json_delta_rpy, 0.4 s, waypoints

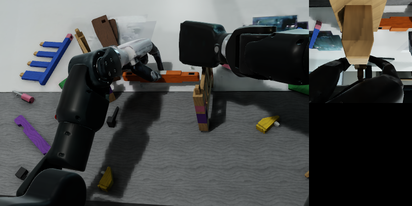R 567 -67 99, 70 -1 -71, 1 100 0, 18, tips 3 91 172, 5 133 184, -7 91 119, -28 92 121, -46 95 119. L 570 37 40, 0 -50 -86, 100 -1 1, 10, tips 14 109 162, 16 146 168, 22 103 108, 41 105 108, 58 110 105. Camera -27 -184 720, 58 25 -77, 16 -97 -19

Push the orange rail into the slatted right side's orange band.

{"right": {"position": {"x": 1.4, "y": -1.6, "z": -6.6}, "rotation": {"roll": -0.2, "pitch": -0.1, "yaw": -0.2}, "grip": 0.00, "thumb": {"thumb_x": 0.0, "thumb_y": -0.2, "thumb_z": 0.1}, "index": {"index_x": 0.0, "index_y": -0.1, "index_z": 0.0}}, "left": {"position": {"x": 1.2, "y": -6.5, "z": 5.7}, "rotation": {"roll": -0.1, "pitch": -3.4, "yaw": -0.2}, "grip": 0.00, "index": {"index_x": 0.0, "index_y": -0.3, "index_z": -0.1}}}
